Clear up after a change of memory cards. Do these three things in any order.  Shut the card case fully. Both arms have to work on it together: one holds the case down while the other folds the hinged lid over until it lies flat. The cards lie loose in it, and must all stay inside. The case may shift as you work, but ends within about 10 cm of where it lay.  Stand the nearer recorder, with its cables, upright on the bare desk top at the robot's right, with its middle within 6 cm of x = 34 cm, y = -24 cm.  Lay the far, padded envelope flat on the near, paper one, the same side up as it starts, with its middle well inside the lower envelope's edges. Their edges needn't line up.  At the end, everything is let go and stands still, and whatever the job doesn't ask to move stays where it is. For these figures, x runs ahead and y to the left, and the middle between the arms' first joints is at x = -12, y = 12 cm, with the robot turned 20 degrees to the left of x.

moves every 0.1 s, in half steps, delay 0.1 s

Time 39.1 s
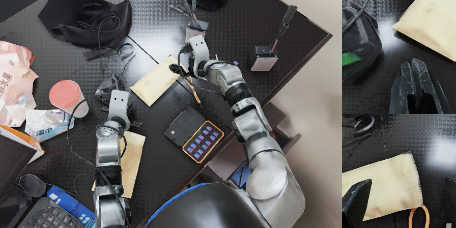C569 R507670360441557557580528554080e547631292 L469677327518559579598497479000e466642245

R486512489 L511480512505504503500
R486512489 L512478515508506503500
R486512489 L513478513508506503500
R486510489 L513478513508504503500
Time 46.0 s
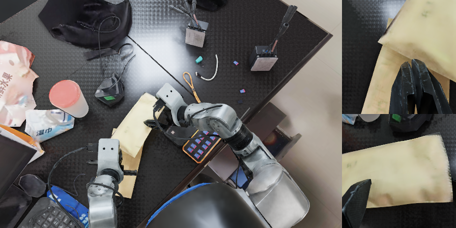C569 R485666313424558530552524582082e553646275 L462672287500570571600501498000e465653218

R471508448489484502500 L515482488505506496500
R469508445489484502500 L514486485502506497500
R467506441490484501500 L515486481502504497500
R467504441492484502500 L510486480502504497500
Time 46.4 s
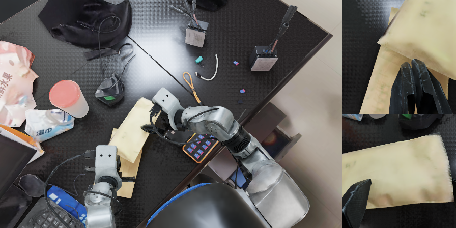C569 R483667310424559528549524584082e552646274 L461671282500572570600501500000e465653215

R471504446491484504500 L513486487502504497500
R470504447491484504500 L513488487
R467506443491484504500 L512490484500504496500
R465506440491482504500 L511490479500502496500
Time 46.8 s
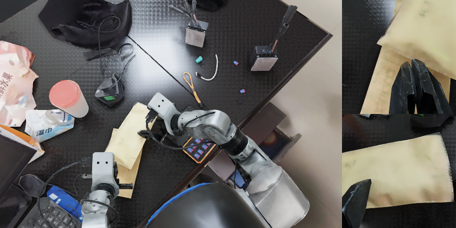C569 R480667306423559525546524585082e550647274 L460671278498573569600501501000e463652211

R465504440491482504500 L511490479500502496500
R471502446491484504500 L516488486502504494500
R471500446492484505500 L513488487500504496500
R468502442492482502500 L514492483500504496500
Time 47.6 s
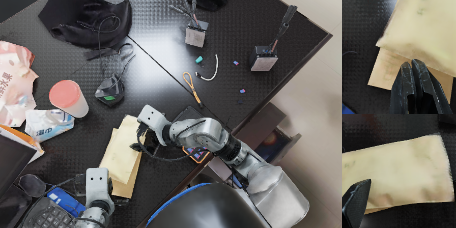C569 R474668297421559517538524589082e547648272 L457672267496577563600501505000e460648202

R473508445492486502500 L506496490505500496500
R469512440491486504500 L504502486502500497500
R475510446491488504500 L504496493e486474467
R476518444491490504500 L500502496e481466459
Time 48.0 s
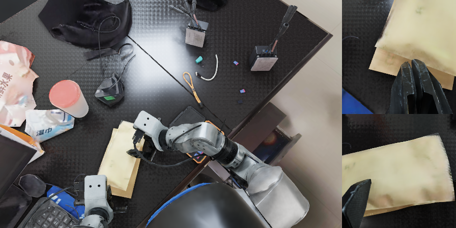C569 R472669293420559515535524590082e547649271 L456674262494579561600502507000e460646196

R480524447492490502500 L508508498506502494500
R480526449492492502500 L510512499506500494500
R480522454492490502500 L504510505507500497500
R481522455489490502500 L505510508507500500500e495484485
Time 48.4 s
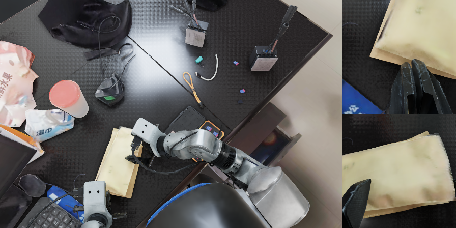C569 R471673290421559515535523591082e547649269 L456677259495580560600500508000e458641190

R488514471489490502500 L503502507508502498500e493482486
R495506482489492502500 L503494502508502498500
R497502486492492502500 L504490505507502497500
R498498492492494502500 L502490501
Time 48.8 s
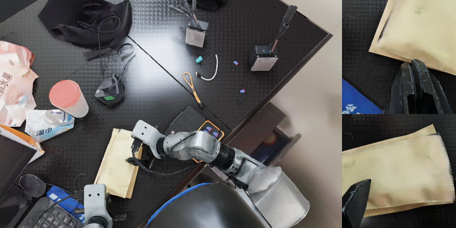C569 R471675290420559512532525591082e547649269 L455678259496579562600499508000e458639187

R500496500492496502500 L499490497
R501496506492498502500 L499492494
R500500500492498502500 L498492496
R501494498493496500500 L496484495e494480487
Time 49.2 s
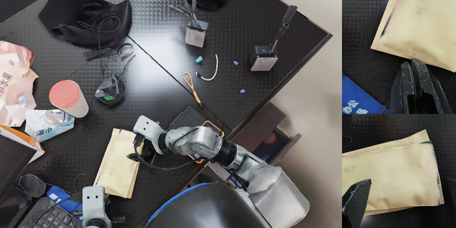C569 R472673293420558512532525591082e548648271 L455678257497579562600498507000e457637186

R502486501493496500500 L494476494e490476486
R502482504493496500500 L498470492
R499488494492496502500 L503478499
R496484491492496502500 L501476498
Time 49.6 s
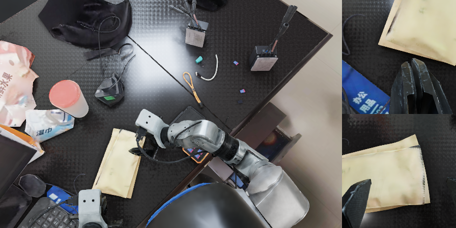C569 R473671296420559512532525591082e548647274 L454674256496578562600500507000e456634184

R496478491492496502500 L500472496
R497472493493498500500 L500466493
R497478493493498500500 L500472493
R496490488493498500500 L500482496e493480493
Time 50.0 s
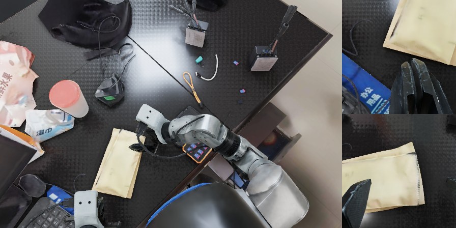C569 R474666298420558511532526591082e548646275 L453670255496578563600500507000e455632183

R495498482493496500500 L501492498e494486494
R494502484494496501500 L502496504
R495502482494496501500 L502498504
R494502484494496501500
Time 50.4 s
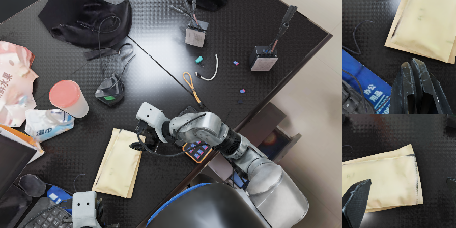C569 R474666298420558511532526591082e548646276 L453669254496578562600500506000e455630182

R492502483493496500500
R492504483493496500500
R493504481493496500500
R495504482493496500500
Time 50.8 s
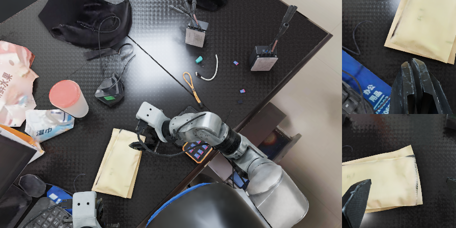C569 R474666298420558511532526591082e548646276 L453669254496578563600500507000e455630182

R493504481493496500500
R493504481493496500500
R493504481493496500500
R493504481493496500500
R500498488493494500500 L506494502502504501500
R510490499496494500500 L514488504503506502500
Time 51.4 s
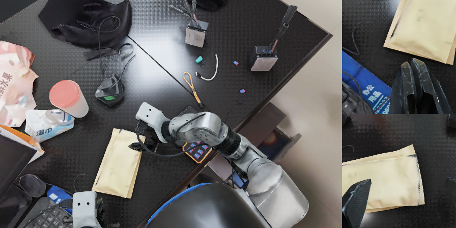C569 R474666297419558509530527591082e548646276 L453669254496578563600499507000e455630183

R520486510498494496500 L519482507505510503500
R512488508 L514486504502508504500
R511490502499490497500 L517492506502510504500
R512494500500486496500 L525496506501514506500e489488502
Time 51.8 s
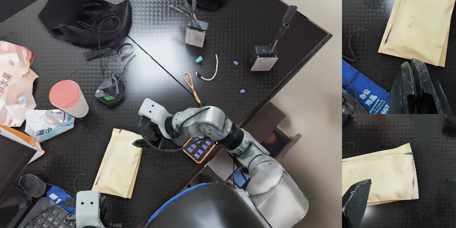C569 R477664299420560507528527592082e549644279 L456666256498576565600501502000e454630183

R515496502502484494500 L532498509503518507500e488486504
R515500498500484493500 L533496512506518506500
R511502498499488494500 L522498510504512505500
R508502498499488494500 L521498508503512507500
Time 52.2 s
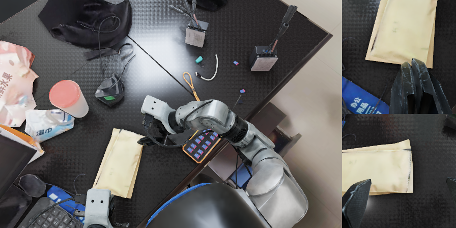C569 R480663300422563501520523595082e551640283 L462666257503575566600502493000e452627184

R508502498499486494500 L528498508505516508500
R511502502502484494500 L538496510506520506500
R512502503503484492500 L544494514510520504500
R510502504502488494500 L538496510508516503500
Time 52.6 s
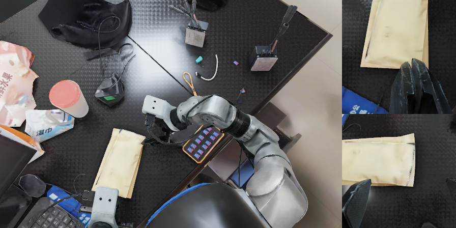C569 R482663299425566493511523597082e553637286 L465666259505574567598508483000e447620187

R511502505503488492500 L540498509507516500500
R513502506504488493500 L543500506506518502500
R513502509504486493500 L543504506506520502500
R507502507502492497500 L533506497501514498500
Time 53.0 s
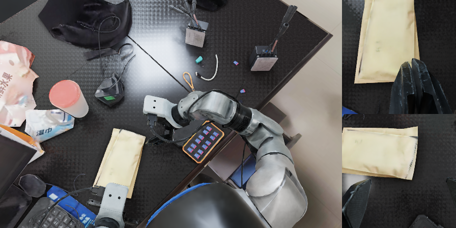C569 R484663299429569488503521598082e554634289 L470665262510570570596512475000e442613192

R503502507 L524506492499508497500e493490515
R500500507 L513500494e494486510
R500500507 L510498495
R500500507 L510500495
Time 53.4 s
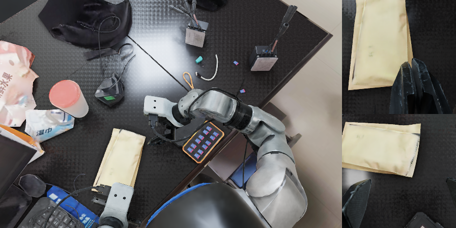C569 R484663299430570486501521598082e554633289 L472666261512571570596510473000e441612195

R500500507 L506496499
R500500507 L507496500
R500500507 L507496500
R500500507 L507496500
R500500507 L506496499
R500500507 L506496499
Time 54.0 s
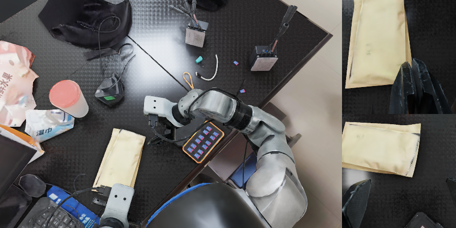C569 R484663299430570487501520598082e554633289 L472666261512571570596510473000e441612195

R500500507 L506496499
R501500506 L507496500
L507496500
L508498498
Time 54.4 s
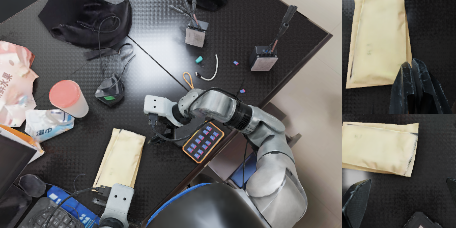C569 R484663300430570487502520598082e554633289 L472666261512571570596510473000e441612195

L508496498
L507496500
L507496500
L507496500
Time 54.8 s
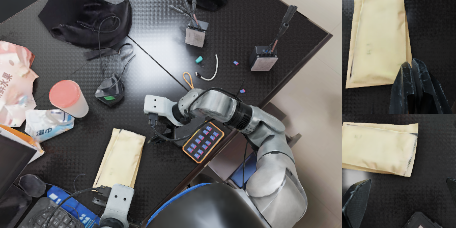C569 R484663300430570487502520598082e554633289 L472666261512571570596511473000e441612195

L507496500
L507496500
L507496500
L507496500
L507496500
L507496500
L508496498
L507496500
L507496500
L508496498
L508496498
L507496500
L510496499
L510496499
L510496499
L510496499
L510496499
L510496499
L509496501
L509494501
L507496500
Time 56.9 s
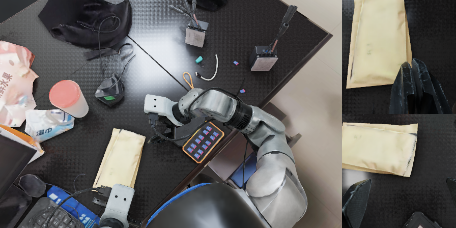C569 R484663300430570487502520598082e554632290 L472666261512571570595511472000e441613195

L507496500
L507496500
L507496500
L507496500
L507496500
L507496500
R503500499502494497500 L516496508502506501500
R507500500503490495500 L525496516503512502500
R512502500504486493500 L531498518502516504500
R510502499502486494500 L530502512501514503500
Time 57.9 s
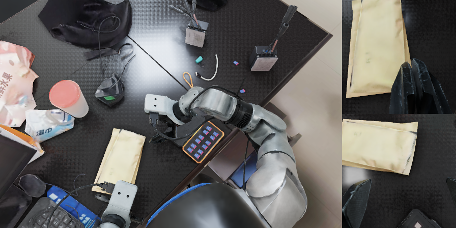C569 R486663300432572485499519598082e555631291 L474666264515569571594514467000e440616198

R509502501502486494500 L533502512501514503500
R510502499503486492500 L533500512501514503500
R510502499504484493500 L532500513502516504500
R510502499504484493500 L532500513502518504500
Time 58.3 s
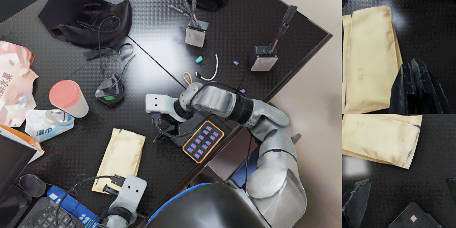C569 R488663301436574481491518598082e555628292 L479666268519568571590517460000e440622203

R511502502504484493500 L531500515502518504500
R509502501502488494500 L522500514504514505500
R511502502502488494500 L521504511503512507500
R511502502504486493500 L523504512503512507500
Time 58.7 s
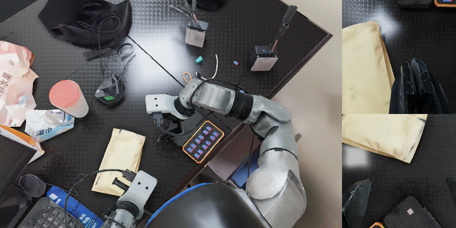C569 R489663301440577476483517597082e555625294 L485666270525567570585519451000e440626208

R512500503505484492500 L525502513505514508500
R512500503505484492500 L523504512504514509500
R514502504504484493500 L522504514504514509500
R511502502503490495500 L512504510503508507500
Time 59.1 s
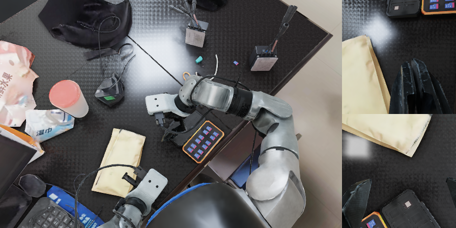C569 R492663301446580473475515596082e555622295 L491665272531566569579523443000e441629213

R508502503503488495500 L511506509503508507500
R510500504504486493500 L517504511503510507500e501500529
R513500506505484492500 L523504512505514508500e502502537
R516500505505486492500 L521510511502512508500
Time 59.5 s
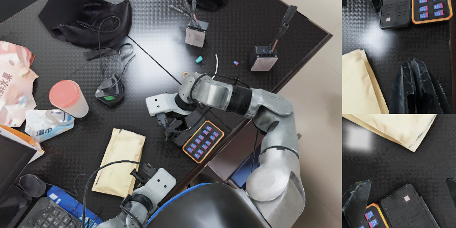C569 R494663301452582470467515593082e555620296 L496664273535564569573528437000e441631218

R514500504504484493500 L521514511502512508500
R508500505503490495500 L503512514502504508500
R508500505503490495500 L501512513501504510500
R511500505504488493500 L509510515502506508500
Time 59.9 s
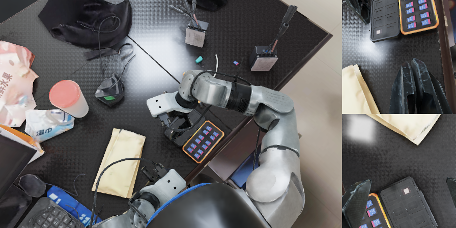C569 R496663302457584468461515591082e554618297 L500665273539563567567530432000e443632224

R513500506505484492500 L516510515502510511500
R513500506505484492500 L515512517502510511500
R515500507505484492500 L516512515502510511500
R510500506503490495500 L505512515502504508500
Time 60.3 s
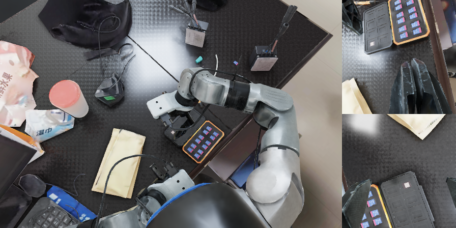C569 R498663302464587466452515587082e553617297 L507664274544563564558534426000e445633229

R510500506503490495500 L506512513502506508500e504490527
R510500506503490495500 L512510515504508509500e507490533
R512498508504486493500 L521508516504510509500
R513498509505486492500 L523510512502510508500
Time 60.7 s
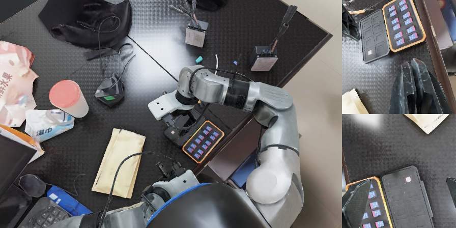C569 R500663302469588464447515583082e553616298 L511664274548562562551538423000e446633234

R513498509505486492500 L515512514502508511500
R510500506503490495500 L506512513502504508500
R508500505503490495500 L506510516502504508514
R507500507505490496500 L508510517503504507506
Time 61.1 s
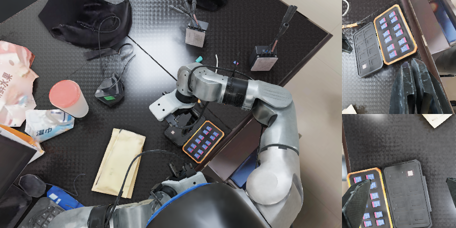C569 R502663302476590463441516579082e552614298 L515665274550563559544541420003e449633238

R509500508506490494500e497480505 L510510518505504508500
R507500507503490495500e497478505 L508510517503504507500
R510500504500492496500 L508510517503504507500e510488525
R507504500499494497500 L505510518503502507500
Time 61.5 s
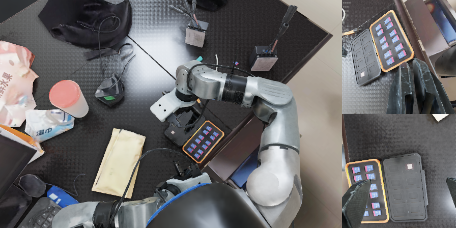C569 R503664304481592465436515575082e552612299 L518665274552563557538543418003e451633241

R506500502502494497500 L506510516503502507500
R505498503502496497500 L505510515
R504498505502496497500 L502508515501500506500
R503500507 L498510518501498506509
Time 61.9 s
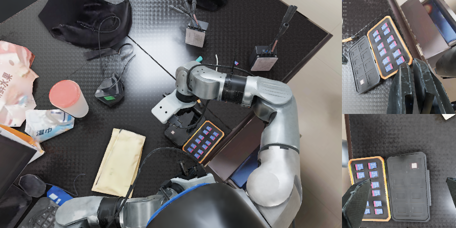C569 R505664303484592464433517573082e551612299 L520666274554563556534545417003e452632244

R501502506503496499500e495484504 L496514517501498506509
R501504506e493484503 L498514518502498504506
R502506501499498497500 L499514521
R502506501499498497500 L500514519
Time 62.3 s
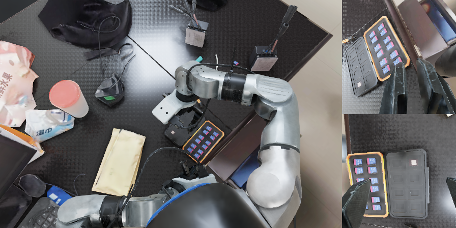C569 R505665304486593465431517571082e551610299 L521668274554564555532545417011e453632244

R501504503 L500514519502498504500
R501504503501496498500 L498514518e504492509
R501504503 L498514518504498505500
R502506504 L498514518
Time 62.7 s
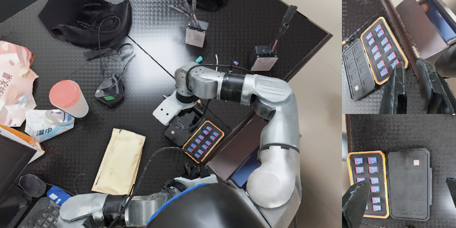C569 R506666303488593464430518569082e551610299 L522669274555564554530546416011e454632245

R500502504501498498500 L496512517
R500502504e494488501 L493506522503496502500
Re496488502 L493504519503496502500
L493504519
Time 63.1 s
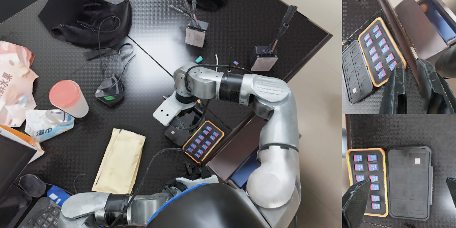C569 R506666304490593465429517568082e550610299 L523670274556563554529545416011e454631246

L492504521502494504500
R498498503 L493504519502494504500
R498496503 L490504520502494504500
R498496503 L490504520502494504500
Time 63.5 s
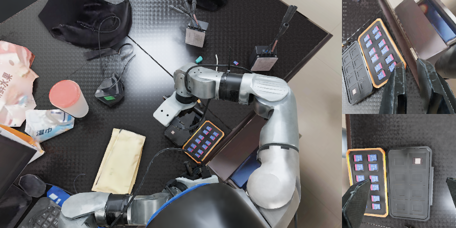C569 R506667304490593465429518568082e550609300 L523670274555564554529546416011e454631246

L491504518503494502500
L491504518503494502500
L491504518503494502500
L493502519502494504500
